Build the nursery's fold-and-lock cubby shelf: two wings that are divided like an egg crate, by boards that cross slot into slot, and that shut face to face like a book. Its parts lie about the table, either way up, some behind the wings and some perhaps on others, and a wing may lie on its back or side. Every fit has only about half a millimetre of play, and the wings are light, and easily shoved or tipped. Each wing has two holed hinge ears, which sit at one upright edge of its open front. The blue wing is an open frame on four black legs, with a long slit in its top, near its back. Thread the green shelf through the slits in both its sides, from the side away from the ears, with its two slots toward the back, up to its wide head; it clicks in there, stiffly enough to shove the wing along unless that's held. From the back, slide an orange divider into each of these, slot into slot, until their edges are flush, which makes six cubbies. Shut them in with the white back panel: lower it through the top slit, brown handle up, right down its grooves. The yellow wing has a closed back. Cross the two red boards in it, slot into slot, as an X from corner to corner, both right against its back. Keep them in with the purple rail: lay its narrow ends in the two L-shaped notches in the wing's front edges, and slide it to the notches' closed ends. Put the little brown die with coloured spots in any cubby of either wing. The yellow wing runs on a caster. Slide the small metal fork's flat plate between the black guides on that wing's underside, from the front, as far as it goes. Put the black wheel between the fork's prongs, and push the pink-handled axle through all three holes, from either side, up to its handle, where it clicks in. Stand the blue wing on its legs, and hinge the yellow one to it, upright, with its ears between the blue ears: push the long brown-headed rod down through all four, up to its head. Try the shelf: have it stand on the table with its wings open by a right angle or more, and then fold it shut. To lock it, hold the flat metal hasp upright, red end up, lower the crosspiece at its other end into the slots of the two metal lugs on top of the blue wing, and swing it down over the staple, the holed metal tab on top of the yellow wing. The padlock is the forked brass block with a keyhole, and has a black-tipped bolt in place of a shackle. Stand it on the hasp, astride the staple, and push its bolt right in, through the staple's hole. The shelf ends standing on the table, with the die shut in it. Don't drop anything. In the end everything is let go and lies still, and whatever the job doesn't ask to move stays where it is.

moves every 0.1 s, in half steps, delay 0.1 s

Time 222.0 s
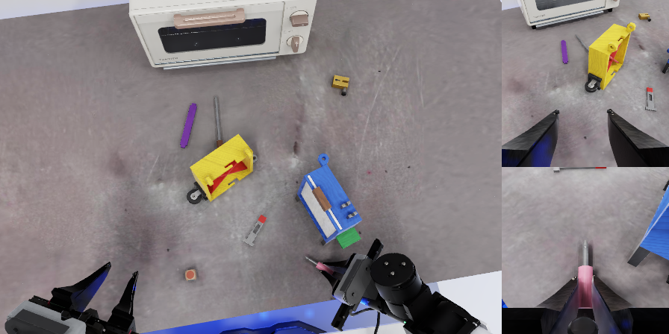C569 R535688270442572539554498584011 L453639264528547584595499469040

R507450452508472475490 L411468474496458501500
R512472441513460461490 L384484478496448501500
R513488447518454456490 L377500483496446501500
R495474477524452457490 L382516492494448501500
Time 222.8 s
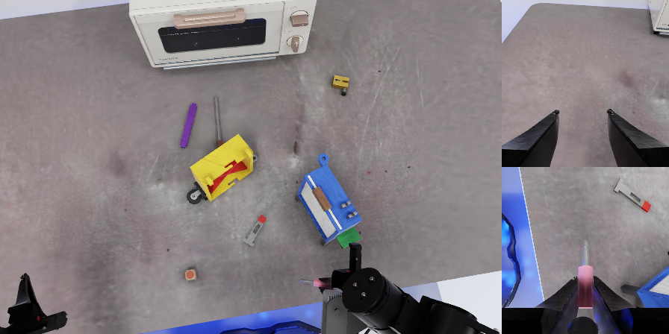C569 R529672263459585533499463593011 L414637261474548584595499530040

R403442541535446466490 L473528519500488500500
R401460533533446466490 L488516511500492500500
R401472527531446466490 L495506503
R405490517529444464490 L496504499
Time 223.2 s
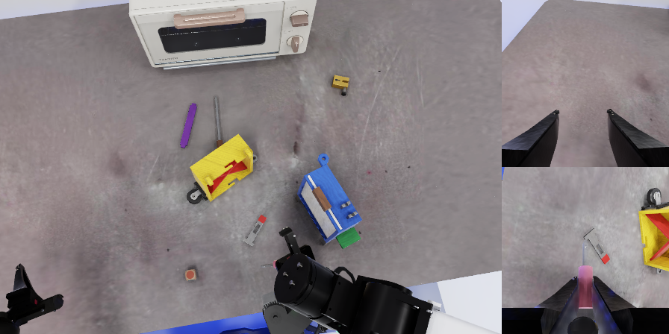C569 R511662270466586539460449576011 L410642263469548582593500536040

R406498511527444463490 L498504500
R411512500527444463490 L498504500
R416520494525444463490 L498504500
R419524501526446461490 L498504500
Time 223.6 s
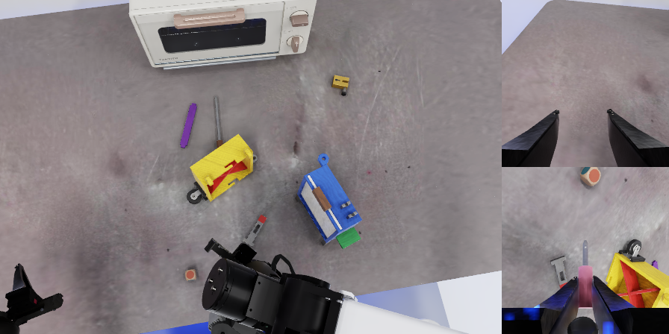C569 R493663272472586543426452547011 L410642263468548582593500537040

R420524509528448461490
R425516534534450460490
R428510555536452459490
R447494592538464459490
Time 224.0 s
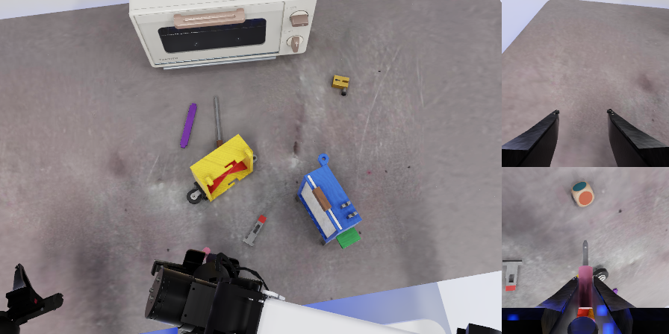C569 R478667276478583551406468512011 L410642263468548582593500537040

R466486616536472461490
R487488625533482462490
R498500619529486464490
R501524581520490472490
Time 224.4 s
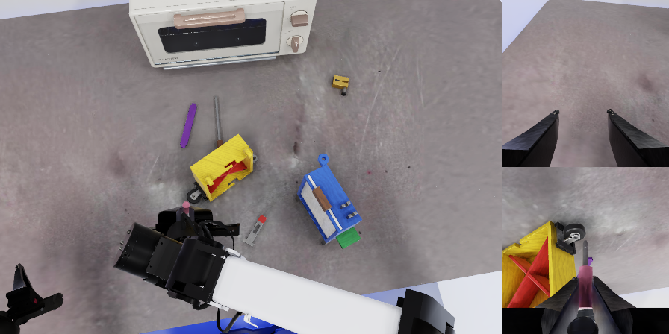C569 R472664298487574566401489492011 L410642263468548581593500537040

R498538546511492481490
R493534519505494491490
R495530507501496494490
R498518502
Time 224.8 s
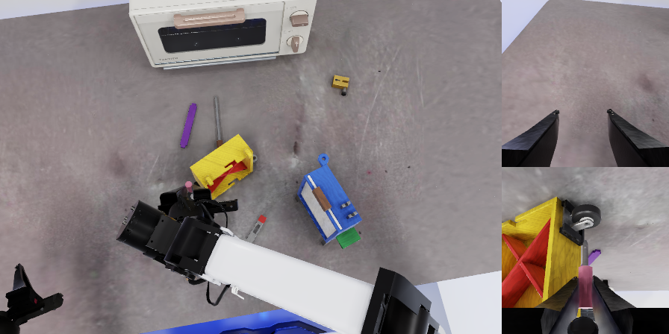C569 R472668307492570571401500488011 L410642263468548581593500537040

R500514502
R500512502
R498512502
R498512500
R498510500
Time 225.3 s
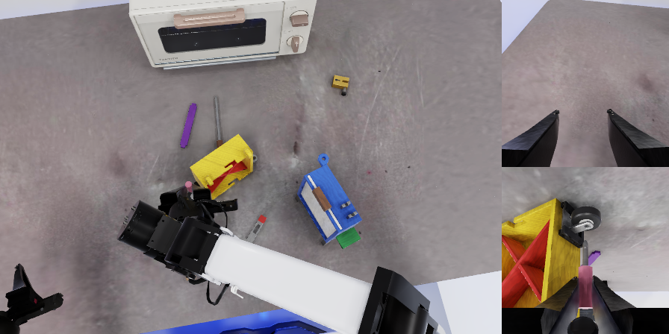C569 R472669307492570571401501488011 L410642263468548581593500537040

R500506500
hold
hold
R498504500502500500490
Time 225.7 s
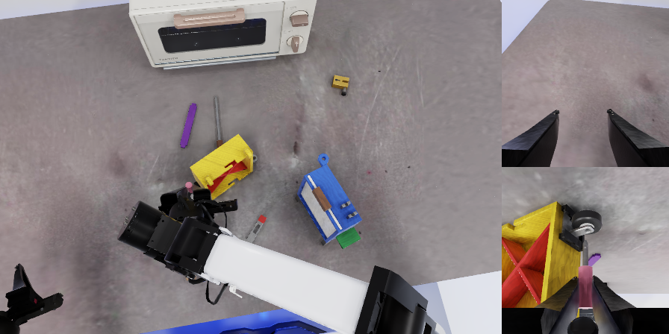C569 R472670307492570571401501488011 L410642263468548581593500537040

R498506498504500501490
R498506498506500501490
R498504498506500501490
R498502498508500503490
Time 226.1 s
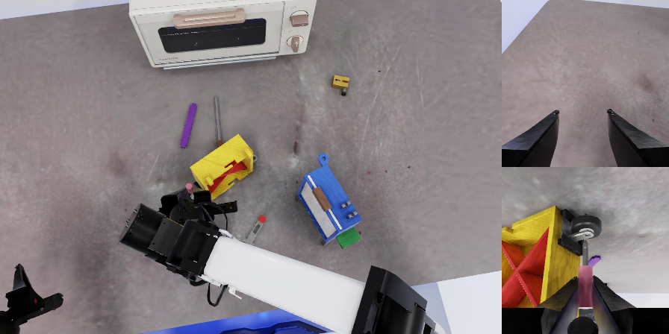C569 R472672307492569572401501488011 L410642263468548581593500537040

R498502498508500501490
R498496498
R500492500
R500494500
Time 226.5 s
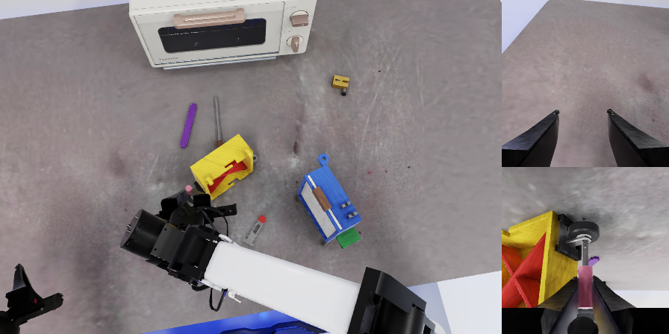C569 R471673307491567574401501487011 L410642263468548581593500537040

R500492500
R500492500
R500494500
R500494500
R500496500
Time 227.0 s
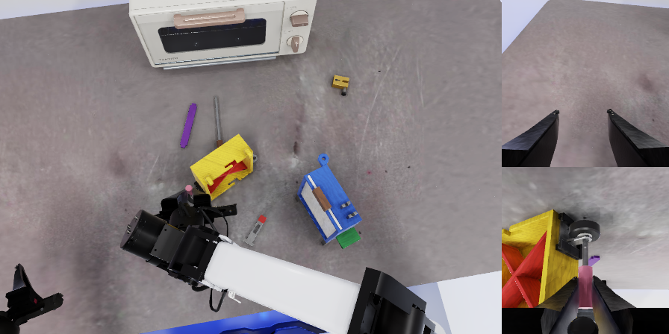C569 R471673307492566574401502487011 L410642263468548581593500537040

hold
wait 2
R500502500
R500506500
R500508500
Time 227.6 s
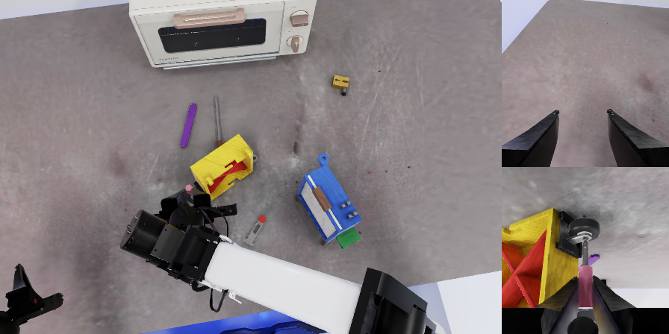C569 R471672307491566574401501487011 L410642263468548581593500537040

R500510500
R500508500
R500508500
R500508500
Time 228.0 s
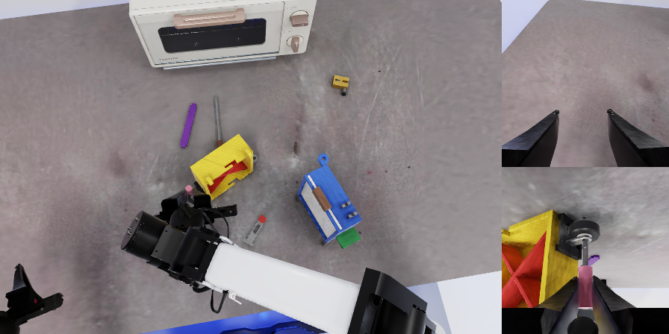C569 R471673307491566575401501488011 L410642263468548581593500537040

R500508500
R500508500
R500508500
R500506500
R500506500
R500506500
R500506500
R500506500
R500504500
R500504500
hold
R500494500
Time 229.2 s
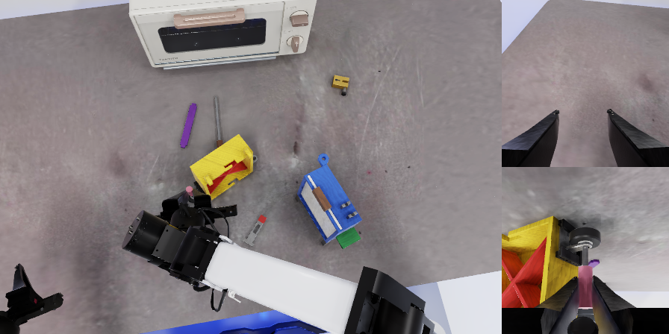C569 R471674307491567574401501487011 L410642263468548581593500537040

R500494500
R500494500
R500494500
R500494500
R500496500
R500496502
hold
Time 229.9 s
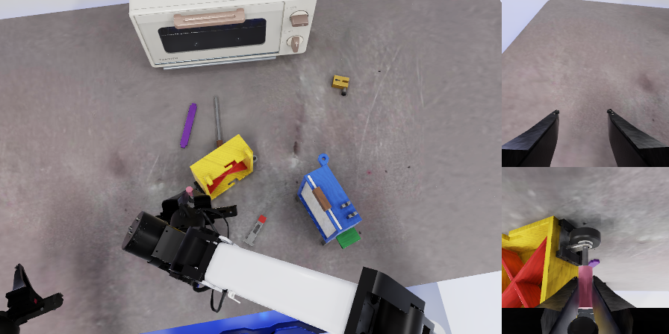C569 R471674306491566574401501487011 L410642263468548581593500537040

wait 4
R500504502
R500512502498502500490
R500512502
R500518502
R502522502496502499490
R500522502
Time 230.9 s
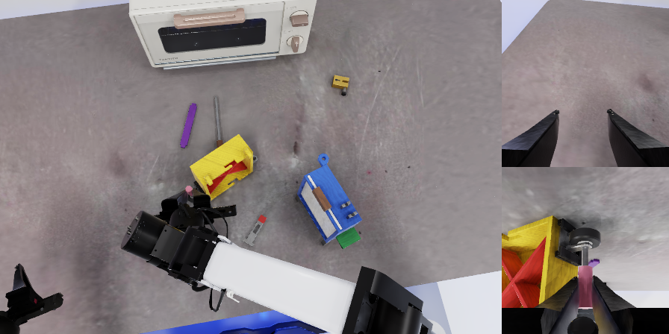C569 R471675307492566574401502488011 L410642263468548581593500537040

R500522502
R500524502496500501490
R498520500
R498522498
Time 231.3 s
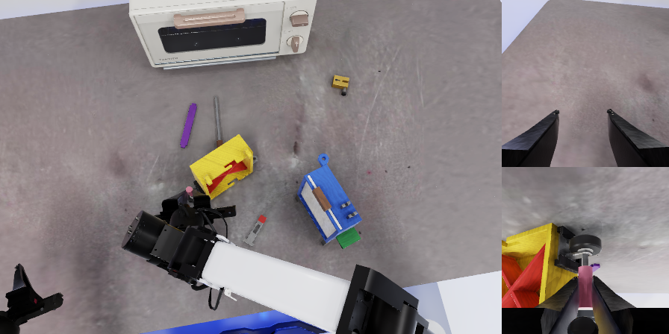C569 R471677307492567574401501489011 L410642263468548581593500537040

R500522498
R500524498
R500524498
R502524498
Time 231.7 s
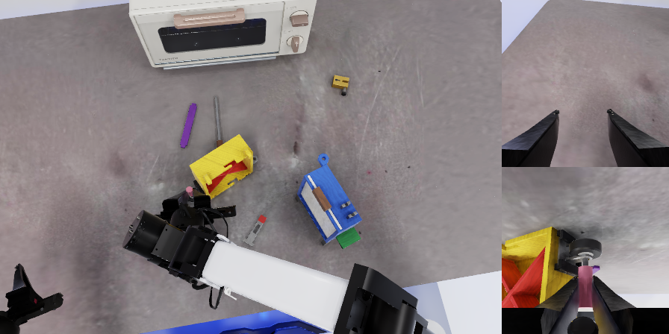C569 R471677307492567574401501489011 L410642263468548581593500537040

R502524498
R501524496
R501522496
R501524496494500499490
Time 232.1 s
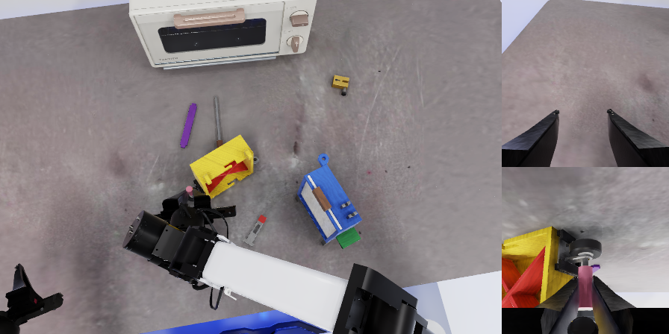C569 R471677308492566575401500489011 L410642263468548581593500537040

R501524496494500499490
R501522494494498499490
R501520492494498499490
R499520492494498499490
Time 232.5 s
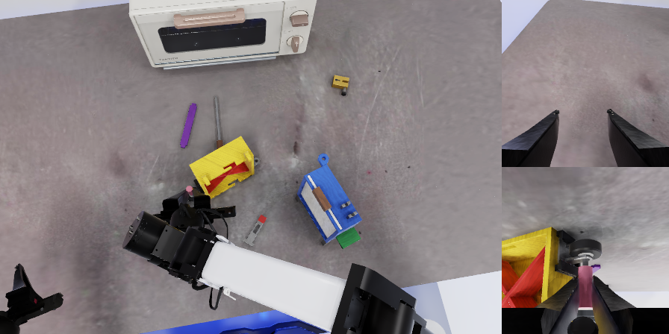C569 R471678308493565575401500490011 L410642263468548581593500537040

R499520492492498499490
R501520492492498497490
R499514494494500497490
R501508496496504497490
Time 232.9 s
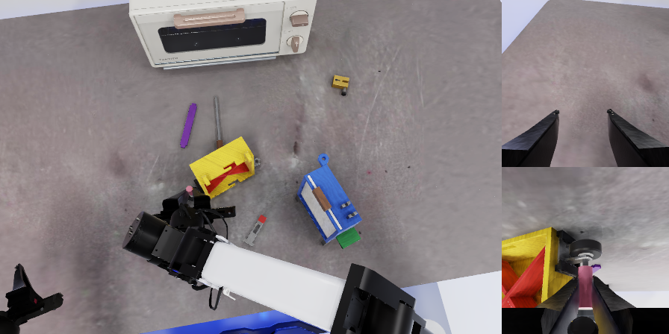C569 R471678308493565575400501490011 L410642263468548581593500537040

R500500500498506500490
R500494500500508498490
R500498498499510496490
R501500496500508498490
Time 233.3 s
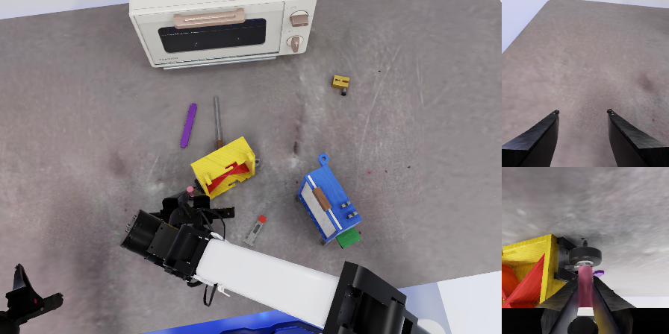C569 R471679308497567574400502494011 L410642263468548581593500537040

R500504498
R500506498
R500510498
R500510498
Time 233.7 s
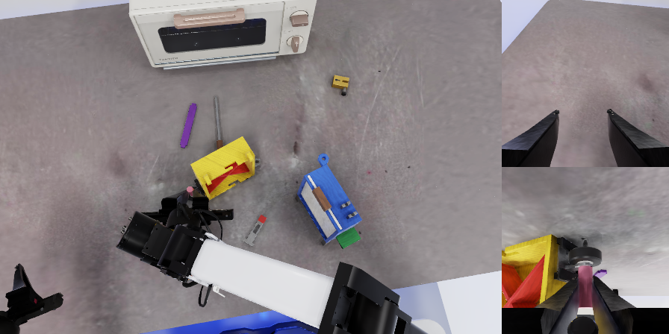C569 R471679308499567575400502497011 L410642263468548581593500537040

R500508498
R500508498
R500508498
R500508498
R500508500
R500508498
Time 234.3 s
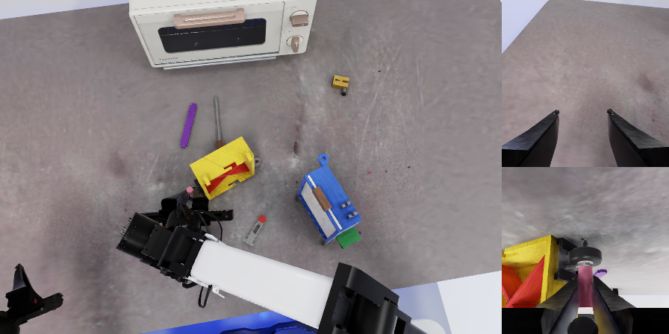C569 R471679308499566575400502497011 L410642263468548581593500537040

R500508498
R500508498496500499514
R500508498496500499510
R500506498498500498506
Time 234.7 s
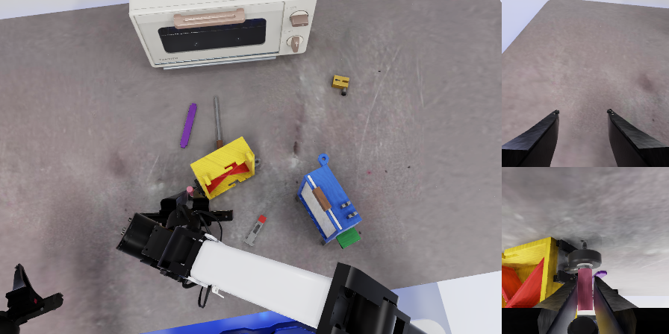C569 R471681307499567574400502497017 L410642263468548581593500537040

R501488504
R501488504
R500490502
R499474490
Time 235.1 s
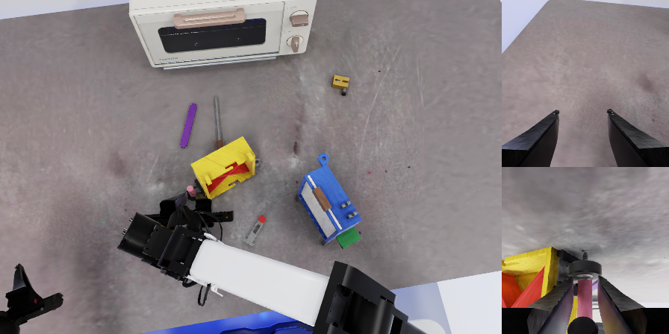C569 R471682307500568573400503497020 L410642263468548581593500537040

R499460478504502503500
R505442466502510516500
R511428463500518528500
R533432464494528542500
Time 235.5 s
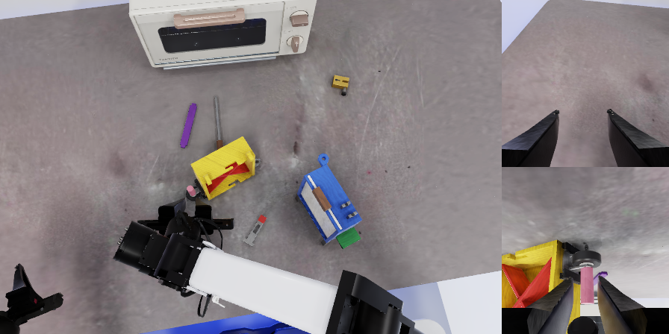C569 R472676302499569573400498500020 L410642263468548581593500537040

R550444462489536551500
R557450466484540558500
R559452470484540560500
R560454476485540563500
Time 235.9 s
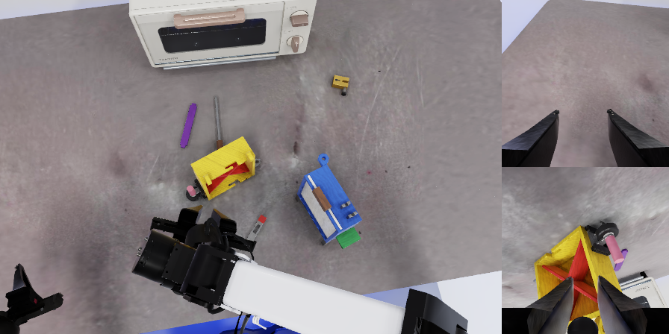C569 R482667295494573568407471523020 L410642263468548581593500537040

R562456478485540563500
R562456478485542563500 L515488496500500500488
R562454478485542563500 L529476494500498500488
R561456480485540563500 L563484509500494500494
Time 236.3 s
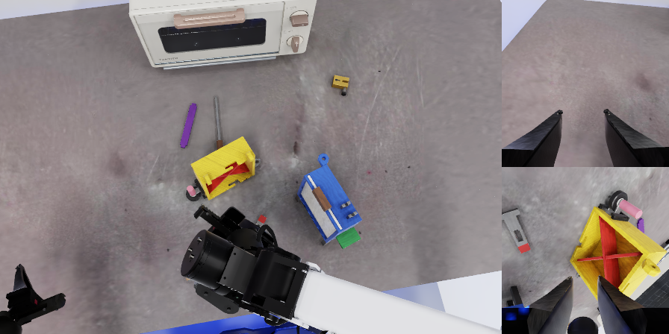C569 R496661290485576563432446549020 L412641263469548582593500536032

R563456482485540563500 L589502524500488498500
R563456482485540563500 L594520535500484498500
R563456482483540562500 L591524543502480498500
R565458485483540562500 L594528549506482497500
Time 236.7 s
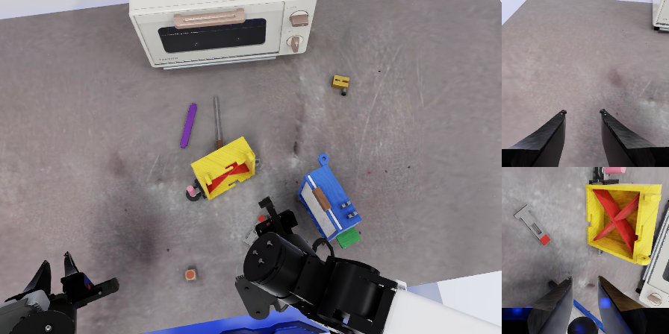C569 R510654286474575561469434568020 L431643269468550580593501537029

R565458485485540563500 L596528554508484497500
R563458484486540561500 L597532556506486497500
R563458484486540561500 L599534558506488497500
R565462485486540561500 L597538558506490497500
